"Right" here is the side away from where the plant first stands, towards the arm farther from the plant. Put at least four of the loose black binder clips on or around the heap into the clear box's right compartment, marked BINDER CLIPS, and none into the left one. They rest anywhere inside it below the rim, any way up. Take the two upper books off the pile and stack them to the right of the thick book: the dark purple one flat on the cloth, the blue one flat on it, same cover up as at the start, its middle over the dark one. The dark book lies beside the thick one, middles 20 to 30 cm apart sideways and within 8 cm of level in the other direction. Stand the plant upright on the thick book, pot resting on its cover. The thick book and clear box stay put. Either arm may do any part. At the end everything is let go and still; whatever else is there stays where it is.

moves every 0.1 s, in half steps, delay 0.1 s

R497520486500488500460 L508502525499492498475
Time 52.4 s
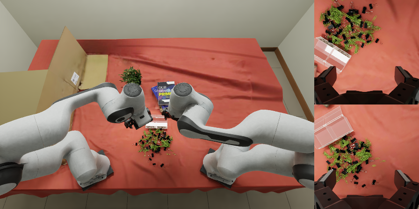C562 R525718338499600501587501451085e628635277 L476719337498600500416498446085e378634273

R491542471498478501460 L517502549499482498475
R489560459497468499460 L526506578499474496479
R488572453497464499468 L533510597497468497488
R487576451497464499477 L539516605497466497500
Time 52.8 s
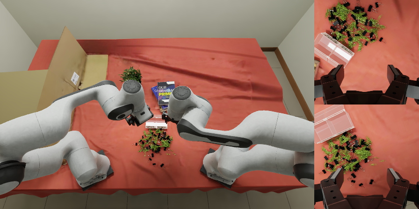C562 R523722335499600501591501459059e628635278 L477718343500600501419501441062e381633274

R493558464497474499486 L534516581496474500500
R493558464496474500495 L536516581496474500500
R490558463496470500500 L537514584496470500500
R488566458496466500500 L541512594497466497500
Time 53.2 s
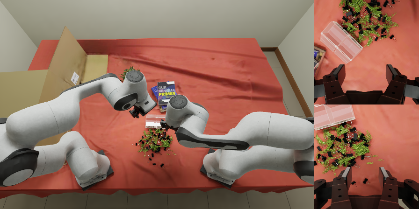C562 R522729329500600500596500472040e627634281 L481718355502600500428501431060e389629280

R493554464496474500500 L533512575497474499500
R492558462496474500500 L535514579495474498500
R491560461496472500500 L539516584495470498500
R489566455496468500500 L543516595496466495500
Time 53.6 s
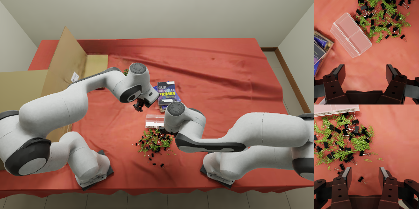C562 R520736325500600500599500486040e625632284 L484719365503600500437502422060e397627286

R492554462496474500500 L536514576496474495500
R494558462496474500500 L537516578494472496500
R491560461496472500500 L538516582494470496500
R492566456496468500500 L543514595496466495500
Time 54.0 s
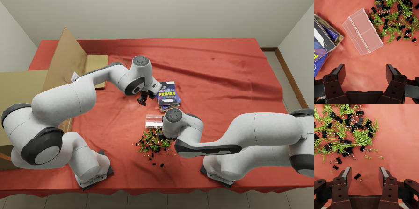C562 R519743320500600499600500499040e622631287 L488719376505600500448502415060e405626293

R494556464495474498500 L536514576496474495500
R494558462495474498500 L537516580496472495500
R491560461495470498500 L540518585496470495500
R490566457496468500500 L542516597495466493500
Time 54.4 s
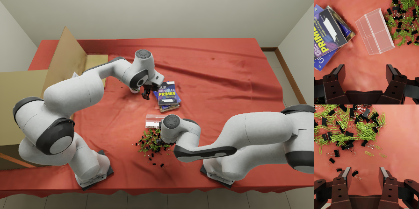C562 R517750315501600498599499512040e617629290 L492720387507600500460502408060e411627299

R494556464495474498500 L535516579496474495500
R496558463495474498500 L536518582496474495500
R494560462495472498500 L538518588496470495500
R492568456496468500500 L543516599496466495500
